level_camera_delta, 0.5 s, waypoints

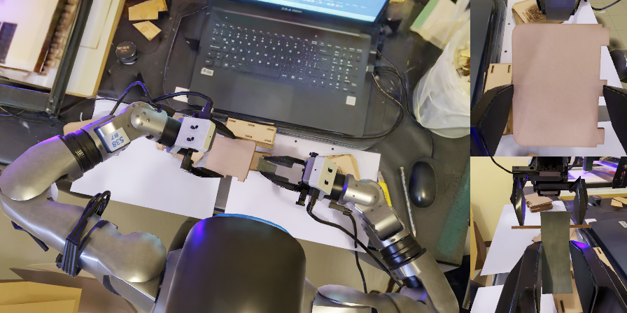R 65 638 86, -95 12 30, 31 1 95, 21. L -13 659 110, 82 50 -27, -30 -3 -95, 71. Camera 761, 1 99 16, 100 -1 0

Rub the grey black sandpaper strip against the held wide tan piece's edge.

R500500500500500500486 L501500499500501500485
